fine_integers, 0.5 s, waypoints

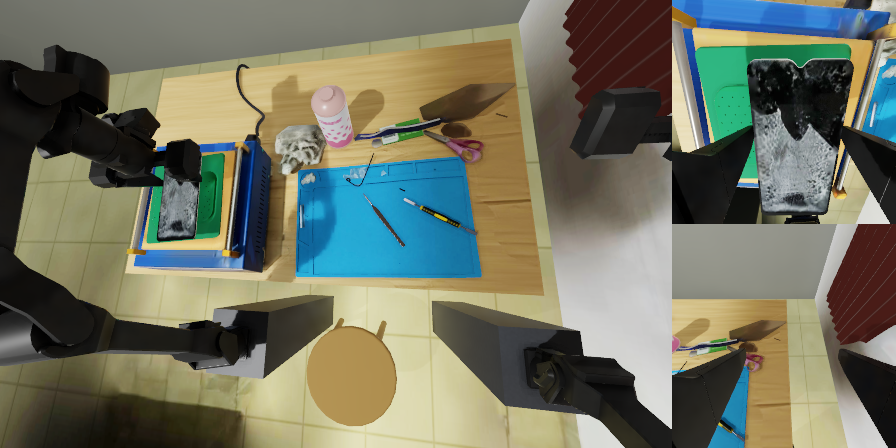R 354 -312 280, 77 -2 -63, -2 -100 1, 86. L 325 372 178, 0 0 -100, 7 -100 0, 76. Camera 145 -25 601, 21 18 -96, 4 -98 -18
35406,-31176,28007,28279,-211,13388,8575,32457,37248,17780,-31376,-1127,-35,7603

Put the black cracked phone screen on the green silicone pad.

35411,-31198,28033,28270,-210,13395,8600,33484,39494,13807,-31368,-1120,-63,6922
